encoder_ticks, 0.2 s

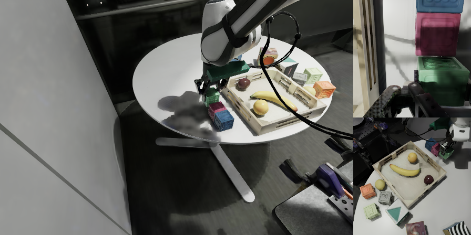R joints 18 41 -1 -101 4 141 22, 622 193 62, -3 2 -100, 11 99 1, 53. Camera 147 533 547, 65 -25 -72, -42 -90 -7
2258,2515,2032,899,2090,3648,2302,53

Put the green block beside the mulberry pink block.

2266,2549,2024,906,2083,3687,2315,13
